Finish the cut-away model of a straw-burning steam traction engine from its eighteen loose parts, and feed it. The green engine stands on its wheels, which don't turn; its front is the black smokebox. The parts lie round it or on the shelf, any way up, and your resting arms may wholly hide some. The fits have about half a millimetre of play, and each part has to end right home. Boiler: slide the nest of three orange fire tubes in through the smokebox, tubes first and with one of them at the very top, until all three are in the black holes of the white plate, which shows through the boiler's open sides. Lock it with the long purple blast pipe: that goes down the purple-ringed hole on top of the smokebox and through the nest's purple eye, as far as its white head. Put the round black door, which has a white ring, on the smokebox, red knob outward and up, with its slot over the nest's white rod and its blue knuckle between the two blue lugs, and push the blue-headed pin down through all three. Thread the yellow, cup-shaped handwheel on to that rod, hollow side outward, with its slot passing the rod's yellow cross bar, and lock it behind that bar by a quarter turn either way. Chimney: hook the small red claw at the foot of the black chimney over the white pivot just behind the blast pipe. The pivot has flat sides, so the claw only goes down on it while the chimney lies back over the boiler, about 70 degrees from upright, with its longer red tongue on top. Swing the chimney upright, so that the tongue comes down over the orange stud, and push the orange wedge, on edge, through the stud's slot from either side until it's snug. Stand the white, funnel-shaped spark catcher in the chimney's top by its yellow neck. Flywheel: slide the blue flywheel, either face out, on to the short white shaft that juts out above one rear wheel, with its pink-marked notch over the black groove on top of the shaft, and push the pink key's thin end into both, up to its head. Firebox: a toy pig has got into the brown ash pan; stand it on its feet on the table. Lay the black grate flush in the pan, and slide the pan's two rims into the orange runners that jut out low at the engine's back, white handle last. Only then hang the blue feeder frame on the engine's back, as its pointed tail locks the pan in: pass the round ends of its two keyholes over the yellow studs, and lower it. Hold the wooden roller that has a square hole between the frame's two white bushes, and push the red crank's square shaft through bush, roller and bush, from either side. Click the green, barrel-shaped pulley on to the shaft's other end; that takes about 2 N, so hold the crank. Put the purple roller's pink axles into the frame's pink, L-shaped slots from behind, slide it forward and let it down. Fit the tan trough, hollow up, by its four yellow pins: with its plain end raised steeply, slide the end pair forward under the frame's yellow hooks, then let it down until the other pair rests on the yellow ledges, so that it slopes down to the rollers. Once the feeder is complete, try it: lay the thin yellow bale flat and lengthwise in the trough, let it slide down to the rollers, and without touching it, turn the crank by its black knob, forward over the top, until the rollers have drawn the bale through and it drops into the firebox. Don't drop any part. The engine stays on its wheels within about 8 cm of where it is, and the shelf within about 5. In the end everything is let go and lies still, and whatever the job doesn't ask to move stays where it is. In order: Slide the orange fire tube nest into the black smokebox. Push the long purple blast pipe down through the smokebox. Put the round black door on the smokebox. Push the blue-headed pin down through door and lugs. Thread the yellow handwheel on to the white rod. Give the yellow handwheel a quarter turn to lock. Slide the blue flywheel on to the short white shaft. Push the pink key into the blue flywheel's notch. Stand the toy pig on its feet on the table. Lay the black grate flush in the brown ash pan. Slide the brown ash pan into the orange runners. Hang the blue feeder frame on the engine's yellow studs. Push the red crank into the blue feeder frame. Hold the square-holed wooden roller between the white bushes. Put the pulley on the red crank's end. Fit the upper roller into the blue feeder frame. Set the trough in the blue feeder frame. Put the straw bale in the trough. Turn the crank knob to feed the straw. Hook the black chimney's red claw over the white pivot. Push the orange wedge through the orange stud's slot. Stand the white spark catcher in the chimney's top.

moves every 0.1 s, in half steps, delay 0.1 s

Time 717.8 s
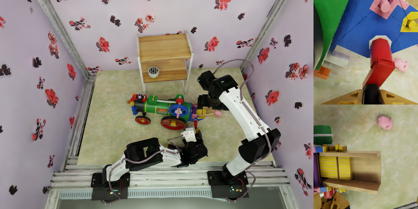C558 R568683361521595522597483484088 L552717347528522594586451486013

L497502499499500503495
L497502499499500503495
L497502499499500503508
hold
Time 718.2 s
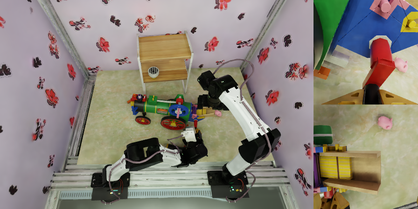C558 R568683361521595522597483484088 L552717347528522594586451486012

hold
hold
hold
hold
hold
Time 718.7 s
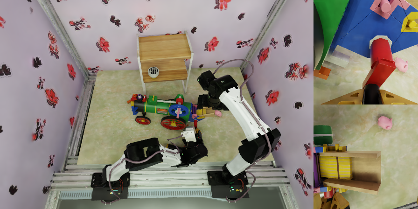C558 R568683361521595522597483484088 L552717347528522594586451486013

hold
hold
hold
hold
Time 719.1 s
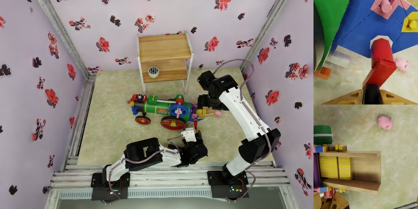C558 R568683361521595522597483484088 L551718347527522594586452486013

L502502496
L506502494
L508500493
L510498497
L512496497
L517494497
L519492496
L520492495
L520490495
